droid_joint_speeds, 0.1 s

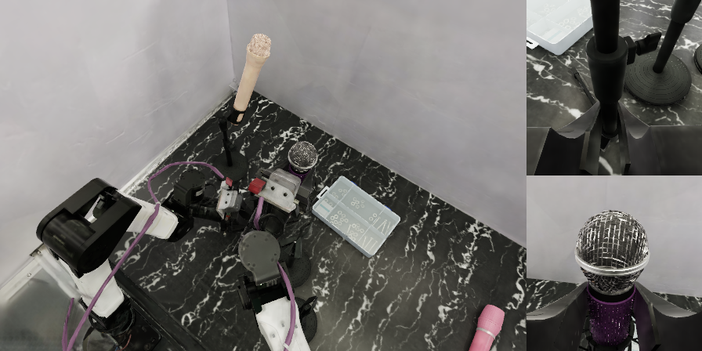R joints 56 123 99 45 47 -16, 435 126 338, 96 14 25, 14 -99 1, 40. L joints 4 107 34 53 65 17, 372 182 79, 46 -88 -13, -88 -47 2, 13. Camera 149 -3 853, 39 29 -87, 61 -79 0

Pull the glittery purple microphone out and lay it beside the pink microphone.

[0.01, -0.10, 0.13, 0.00, -0.01, -0.01, 1.00, 0.01, 0.05, 0.00, -0.14, -0.01, 0.00, 1.00]
